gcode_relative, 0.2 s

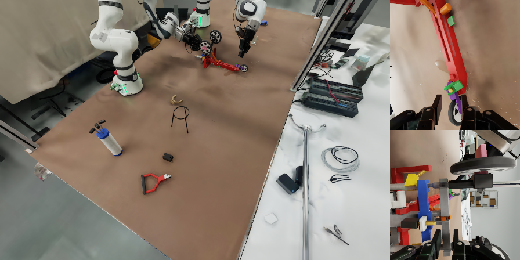R 294 -23 120, 97 -2 -24, 24 -1 97, 22. L 557 56 97, -2 -69 -72, 29 69 -66, 31. Camera 855 -1124 852, -29 49 -82, 87 49 -2

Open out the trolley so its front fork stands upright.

T1 G91 G1 X15.6 Y-0.9 Z-4.6 A-0.2 B0.3 C0.0 S22.5
T2 G91 G1 X-2.0 Y9.6 Z2.3 A3.3 B-11.0 C-14.2 S30.4
